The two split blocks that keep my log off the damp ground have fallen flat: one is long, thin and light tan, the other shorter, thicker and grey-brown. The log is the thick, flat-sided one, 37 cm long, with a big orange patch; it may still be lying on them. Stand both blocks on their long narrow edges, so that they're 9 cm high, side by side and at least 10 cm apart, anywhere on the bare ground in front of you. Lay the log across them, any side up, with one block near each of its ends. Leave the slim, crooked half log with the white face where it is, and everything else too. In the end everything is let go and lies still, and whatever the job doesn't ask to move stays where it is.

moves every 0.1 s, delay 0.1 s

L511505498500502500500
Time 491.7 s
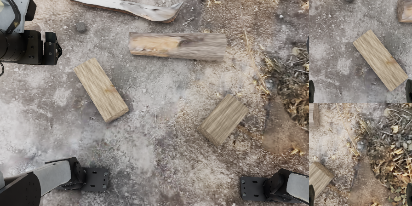C570 R607619315500588547600501498098 L432618324503588548600500495098

L522510496499504500500
L534515493499505501500
L537513493501504501500
L537511493502503501500
L522505498503500500500
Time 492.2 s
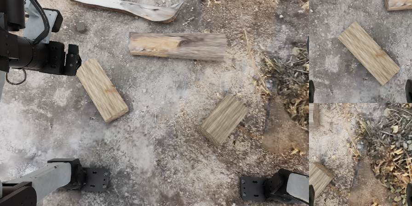C570 R607619315500588547600501498098 L444625320507590543599500484098

L521506499503499500500
L525509499503499500500
L535513495502502500500
L524507497
L522506499503499500500
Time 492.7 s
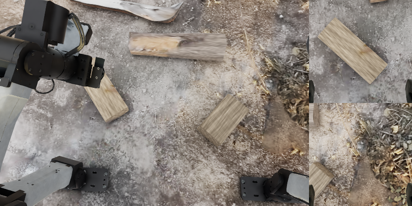C570 R607619315500588547600501498098 L457631317510591541597500476098

L525508499503499500500
L535512496503502500500
L524508498
L522507500503499499500
L526509500502499500500
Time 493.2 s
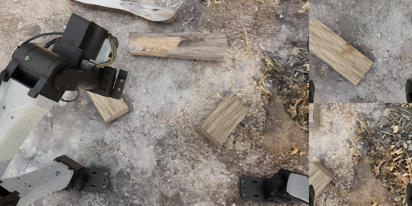C570 R607619315500588547600501498098 L469636314511591540596501470098

L535514498501502500500
L526512500
L524513501501499500500
L528513500502500500500
L537517497501502501500
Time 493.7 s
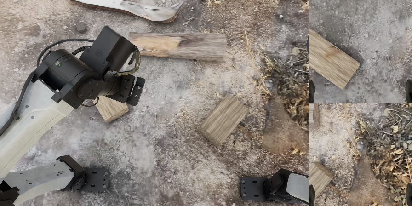C570 R607619315500588547600501498098 L480640311513591539594501465098

L527513500
L526513501501500500500
L528513500501500500500
L536517498501502500500
L527514499
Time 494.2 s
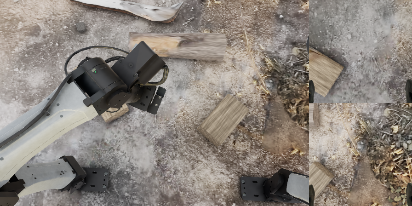C570 R607619315500588547600501498098 L493646308515592536591502459098

L527513500501501500500
L529513499501501500500
L537517498501503500500
L529511499
L530507501502502498500
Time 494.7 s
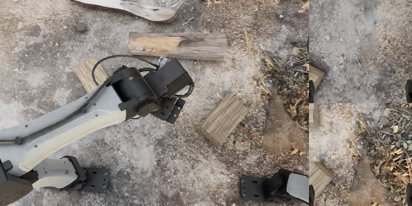C570 R607619315500588547600501498098 L505654304515593532588503452098

L534506501502502498500
L542510499501503499500
L533507500502502499500
L532507500502502498500
L534506500502502498500
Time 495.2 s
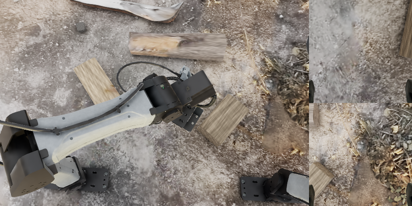C570 R607619315500588547600501498098 L517660302516594530585503447098

L542510499501504498500
L533508499501503498500
L531509499501503498500
L535508498501503498500
L545511496500504498500
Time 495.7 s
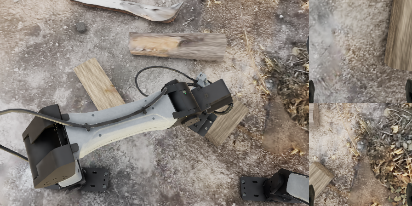C570 R607619315500588547600501498098 L528665300517594529582503442098

L534509496500503499500
L531511496499503499500
L529509496499503499500
L533509496499503498500
L530511494499504499500
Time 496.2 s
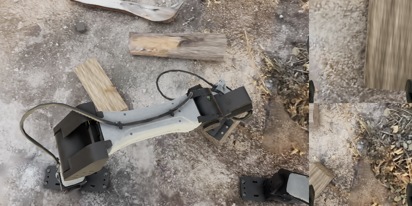C570 R607619315500588547600501498098 L541670298519594528578502438098

L523509494499503499500
L519506497
L517505498499502499500
L517504498
L515505497499502499500
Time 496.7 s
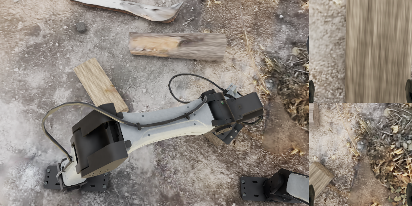C570 R607619315500588547600501498098 L548673296520594526576501435098

L513505496
L513505496499503500500
L514505497
L511504497
L507504497
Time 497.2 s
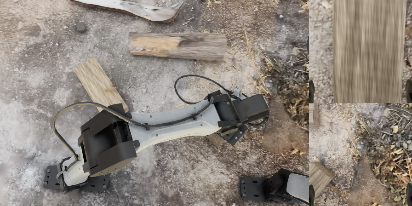C570 R607619315500588547600501498098 L552675296521594525575501434098

L505502497
L505501498
L505502498
L505501498
L503502498
L501502498
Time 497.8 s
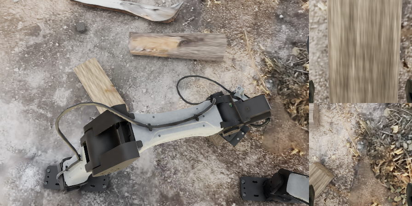C570 R607619315500588547600501498098 L553675295522594525575500433098

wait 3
L501504500
L503507500
L503513500
L503518500
L502520501
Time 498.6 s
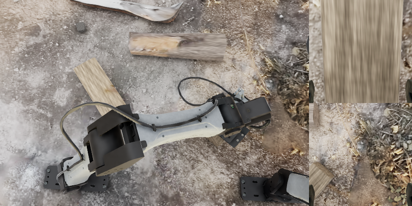C570 R607619315500588547600501498098 L554678295521595524574501433098

L500524500
L499527500
L500528500
L500525501
L501523501
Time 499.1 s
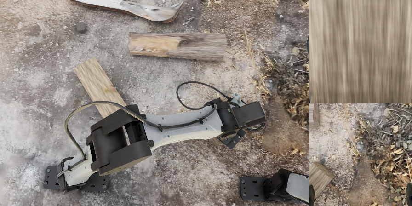C570 R607619315500588547600501498098 L554686295521595524574501433098

L501515501
L500510500
L499506500501500499460
L498506499501500499460
L497506499500500500460
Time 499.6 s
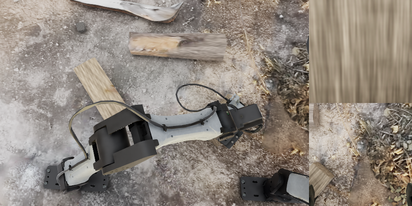C570 R607619315500588547600501498098 L555689295521595524574501433090

L497506499500500500460
L497506499500500500460
L497506499
L497506499
L497492500
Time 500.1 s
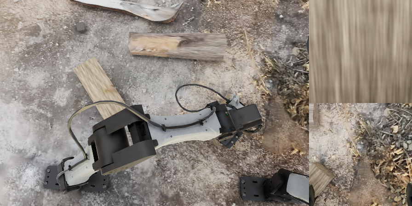C570 R607619315500588547600501498098 L555689295522594525574500433090

L497479502
L497468504498497497490
L498457506497494493490
R492506499499500504493 L501455508496488486490
R484512497498499508493 L502452508495483479490
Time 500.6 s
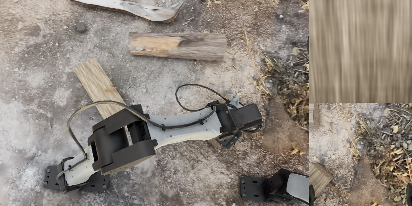C570 R607619315500588547600501498097 L553688294521595522574499433090

R473520496496498514495 L503450510495481476490
R463520495497498518500 L508448514496480473490
R466513496500498517500 L516448516499482473490
R464512496501499519500 L521447517500482471490
R462512497501499520500 L523444517501482469490
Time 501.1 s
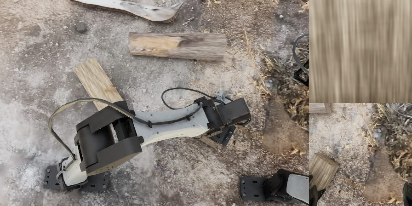C570 R599629312486591538599516498091 L548687293526595516585485449090

R465511498501499518500 L523443517502484471490
R463511498501498519500 L523441520502483470490
R461512498500499521500 L524439522502482468490
R465510498501498519500 L523440521502484470490
R463510498500498520500 L523439521502484469490
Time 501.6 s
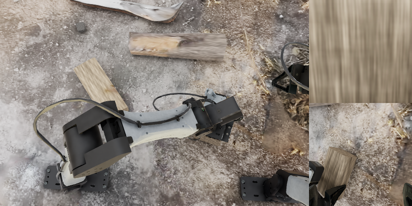C570 R587639310467588534593535497091 L548685294537592516589470466090

R461511499500499521500 L525437521502483467490
R464509499501499519500 L524438520503485469490
R467507501501499519500 L524437521503485469490
R471504505502499517500 L525436521504486470490
R472503505502498516500 L525436521505487470490
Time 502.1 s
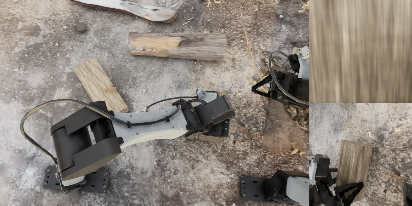C570 R576647309450582530585553495091 L548684295546587518588456483090

R474502505502498515500 L524436521505488472490
R479499504502499512500 L524437521506490474490
R483498505502499511500 L523437521507491475490
R485498504502498510500 L521438520507492476490
R486499504501498509500 L520438519507492476490
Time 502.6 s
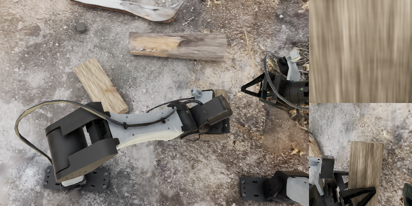C570 R570651310441575530578563495091 L549682296552583520585448493090

R486500503500498508500 L520438520507493477490
R486501503500498508500 L521438520508493477490
R486502503500498508500 L521438520508493477490
R488500502500498507500 L520439519508494477490
R490497501501498506500 L520439519509495479490
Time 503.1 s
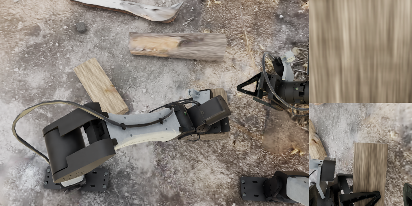C570 R567653312437572529574567495091 L550682296554581521583445499090

R492496501501498505500 L520439519509495479490
R493496500501498504500 L520439519510496480490
R494496499500498504500 L520439519510496480490
R494496499500498503500 L519443518510497481490
R495497499500499503500 L517453516508497484490
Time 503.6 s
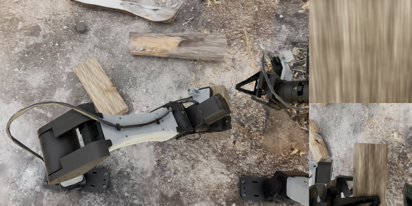C570 R566652312435570529572569495091 L551676297559578523580440500090

R496498499 L514467512506498489490
R498499500 L511482507504499493490
L508490503502500496490
L506494501
L505496501
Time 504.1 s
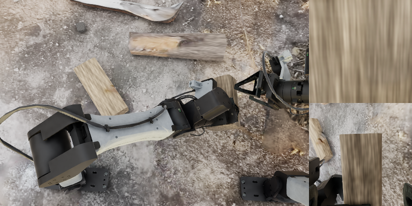C570 R565652312433568529570571496091 L554668300566569529573431498090

L504497500
L503499500
hold
L500503498
L500503498
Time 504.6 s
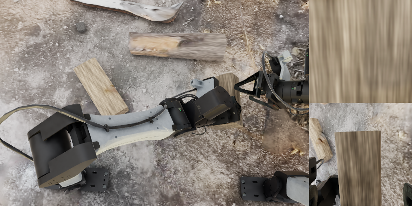C570 R565652312433568529570571496091 L555666301568568529571430498090

L499503499
L499503499
L499503499
L500503498
L500503499
L499503499
R492507503 L499503500
R485515506500499500500 L499503499
R479521509 L500503499
R479523515 L500503499
R483521517 L499503499
R486519516501502498500
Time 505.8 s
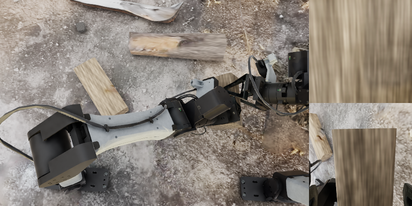C570 R558658313431567527570572498091 L555666301567568529572430498090

R492514510
R497511506
R501509503499501498460
R502508502498501498460
R501507501498500499460
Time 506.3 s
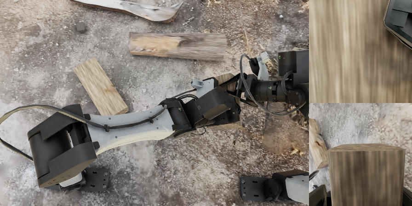C570 R556661316433568530571570497066 L555666301567568529572431498090

R496501499499498501460
R496501499499498501460
R497500499500499501460
R498499499 L502499500
R498499499 L502499500
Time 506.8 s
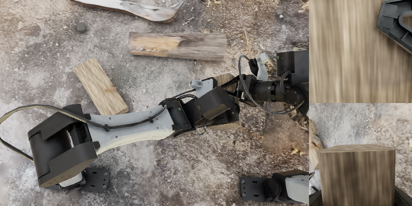C570 R556662317434569529571570497060 L554667301566569529572431499090

R498499499 L502498500501501500514
R498499499 L501498500501501500509
R498499499 L491488495501501500508
R499498498 L479480490
R499498498 L479480490
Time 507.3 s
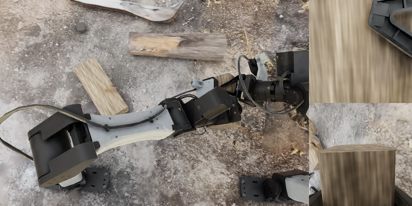C570 R556662317433569529571570497060 L555666301567568529572430498098

R503500499500500496490 L471473487
R510504502500502489490 L467469486
R511505503501502488490 L471473488
R516506505502503481490 L466484495499496504500
R520509507503503475490 L462497502498494508500
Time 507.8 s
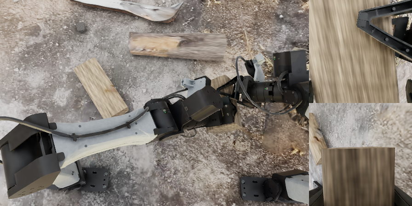C570 R554662314434571525572569497060 L548655297570565529569428496098

R519505508503503475490 L447519504494491516500
R517495514506503479490 L435543506489489525500
R513487518508503486490 L441555500487491527500
R510485519508503492490 L451558492487494526500
R509487518507503491490 L446558490486494527500
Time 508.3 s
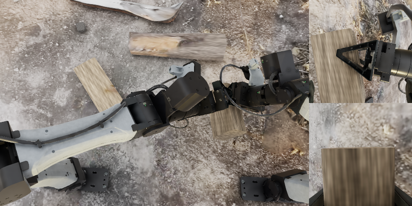C570 R558669312454586521587548496060 L541644303572558537564423497098

R507486517506503493490 L450555489487495526500
R505485517507502495490 L451552490488495525500
R507485517507503492490 L444551491487493526500
R507485517507503494490 L448552489487494525500
R508486517507502490490 L437553492486491527500
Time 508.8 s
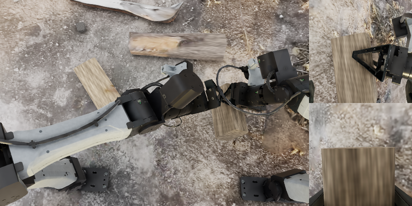C570 R560670312462590520592539496060 L535647305566564538569428501098

R507486517507503493490 L445551489486493525500
R509488517507503489490 L437553490485492527500
R508487516507503492490 L445551487486493525500
R508486517507503493490 L449550485486494524500
R509486517507504491490 L442550485485493526500
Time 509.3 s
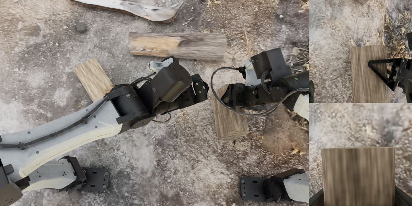C570 R561671311471594520595530497060 L526649309559569541573432507098

R508485517507503493490 L446549485485494525500
R509487517507503489490 L435550488485492527500
R509486517507504492490 L444548484485494525500
R511488517507504488490 L435549485484492526500
R510487517507504491490 L444547481484494524500
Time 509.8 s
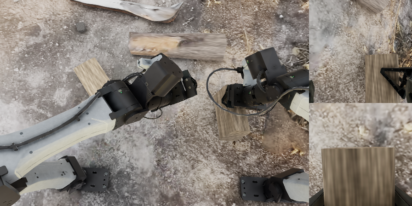C570 R563672312480596520598521498060 L519650312552573543577438513098

R509486517507504493490 L448546479484494523500
R510487516507505490490 L443547480483493525500
R509486516507505492490 L446546479483494524500
R510488516507504488490 L435547482483492526500
R510487517507505491490 L444544478483494524500
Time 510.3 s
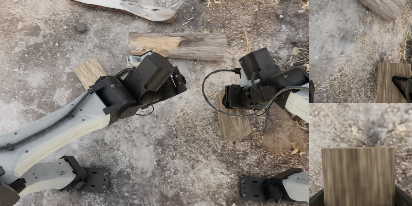C570 R564673312488597519599512499060 L511652316545577545580443518098

R512488517507505488490 L436545479482492525500
R511487516507505490490 L445543476482494523500
R511486516507505491490 L449542474483494522500
R511493515507505493490 L443543474482493523500
R511493516507505494490 L447542473482494522500
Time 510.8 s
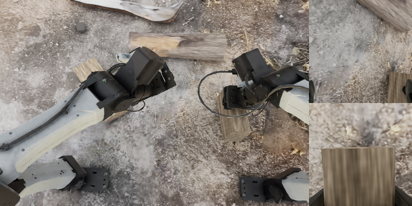C570 R564674312496598519600504500060 L503654319537581546583449523098

R511500515507505494490 L436543476481491524500
R510500514506504495490 L446541472481494522500
R511507513506504494490 L437542474480492524500
R510503512506504494490 L446540470480494522500
R510501513506504495490 L451539468480495521500
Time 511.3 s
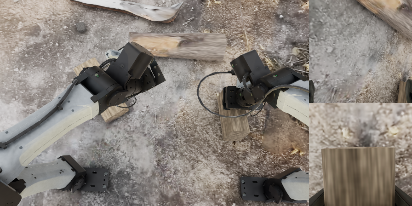C570 R565677312498598520600502499060 L493656323528583548584455530098

R509499513506504496490 L446540469479494522500
R509500514507504496490 L435542472478491524500
R510500513506504496490 L439541471479491523500
R510503513506504496490 L438543469478491523500
R510503513506504496490 L451542464477494521500
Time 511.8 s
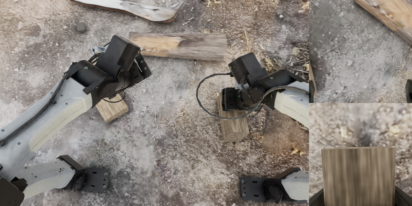C570 R565678312499598520600501500060 L483657327518586549584461537098

R510503514506504496490 L456541463477495519500
R510504514506504496490 L451547464476493521500
R510504515506504496490 L455547463476494520500
R510505516507504496490 L446554465475491522500
R510504517507505496490 L455548463476493519500
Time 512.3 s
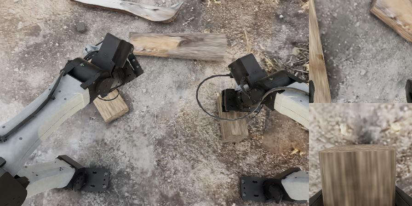C570 R565679311499598519600501500060 L475661329509587548585468542098

R510506517507505496490 L449550465476491520500
R510506517507505496490 L456544464477493518500
R510506517507505496490 L453550464477492519500
R510506517507505496490 L452554464476491520500
R510506517507505496539 L458550462477492518500
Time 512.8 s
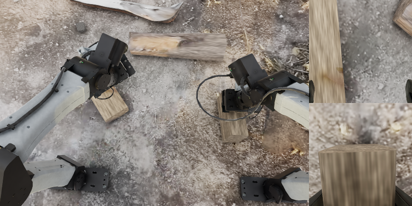C570 R565679311499598519600501500060 L467667331498589545584477550098

R510505517507505496539 L465541460478494516500
R510504517507505496532 L473530459479497513500
R512500513505505495500 L475528459479497512500
R512499508503504495500 L475528457479497512500
R510487501501503495500 L475528457479497512500
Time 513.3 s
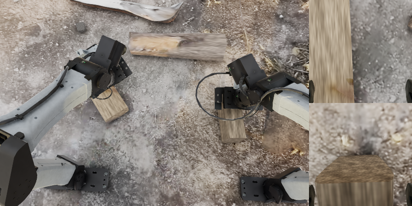C570 R565680315499597524600501499097 L463672332492590544583482553098

R509478498500502496500 L476527458479497511500
R508470497500502497500 L480521462481497509500
R507472499501502497500 L484514467484498507500
R507472497501502498500 L488509472487499505500
R508475495500502497500 L491507476489499504500
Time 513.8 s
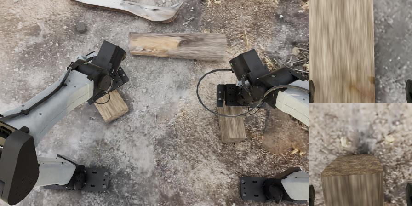C570 R565675315501597524600500498097 L459677327485592535583493555098

R507475495501502497500 L493505480491499503500
R507476497501502498500 L495503485493499503500
R506477497 L496502489495500502500
R506479497 L498501493497500501500
R505479497 L500500497
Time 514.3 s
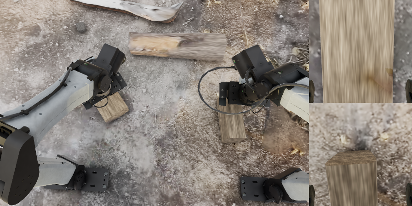C570 R566670314502597523600499497097 L457679322481594527582500557098

R505479496
R505480497
R505483498 L502499501
R504486498 L502499502
R504487498 L501499502
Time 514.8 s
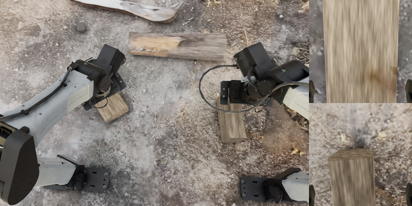C570 R566668314502597523600499496097 L456679322480595526582501557098

R504487499
R504487499503500498500 L501499502
R503489500 L501499502
R502493500 L501499502
R502498500 L501499502
